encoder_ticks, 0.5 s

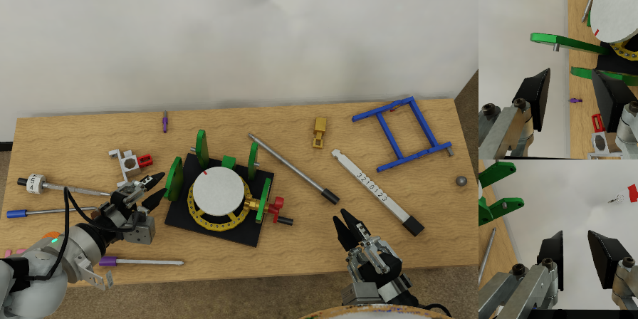R joints -95 32 8 128 -40 -8 34, 341 -137 479, 90 44 0, 17 -34 92, 26. L joints 128 30 -48 -111 -7 0 -38, 461 176 378, 69 -59 -42, -50 4 -87, 40. Camera 129 45 1214, 41 -3 -91, -6 -100 0
971,2412,2143,3500,1597,1955,2437,26,3508,2392,1502,783,1967,2052,1614,40

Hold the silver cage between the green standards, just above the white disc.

971,2412,2143,3500,1597,1955,2437,27,3297,2430,1470,787,1602,2085,2031,40
